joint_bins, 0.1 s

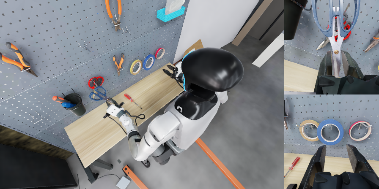R joints 5 -35 4 -9 36 -9 4, 315 -217 219, 98 17 -2, 17 -98 0, 42. L joints -11 32 -28 13 -51 -40 13, 344 208 202, 99 10 12, 5 -92 39, 18. Camera -74 287 835, 44 -34 -83, -61 -79 0

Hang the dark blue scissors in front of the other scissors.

128 128 128 128 128 128 128 132 128 128 128 128 128 128 128 0
